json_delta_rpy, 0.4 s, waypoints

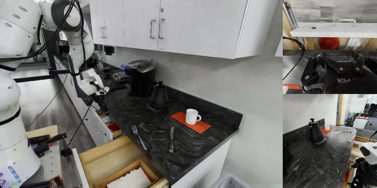R 445 334 208, 26 -2 -97, -3 100 -3, 88. Camera 176 -563 725, 51 78 -37, 84 -54 2

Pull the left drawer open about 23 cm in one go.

{"arm": {"position": {"x": -5.4, "y": 17.1, "z": -15.5}, "rotation": {"roll": 1.5, "pitch": 0.4, "yaw": 0.5}}}
